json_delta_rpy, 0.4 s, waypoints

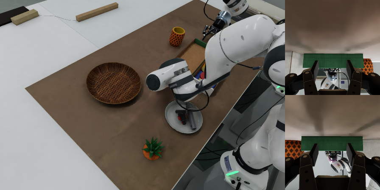R 549 -188 32, -7 87 -49, -100 -8 0, 56. L 511 224 30, 8 -87 -49, 100 9 -1, 59. Camera 237 973 761, 33 -52 -79, -74 -66 13

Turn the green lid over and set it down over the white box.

{"right": {"position": {"x": -1.3, "y": 6.2, "z": -6.6}, "rotation": {"roll": -0.7, "pitch": 0.4, "yaw": -0.1}, "grip": 0.65}, "left": {"position": {"x": 2.9, "y": -4.9, "z": -5.9}, "rotation": {"roll": 0.4, "pitch": 0.0, "yaw": 0.0}}}
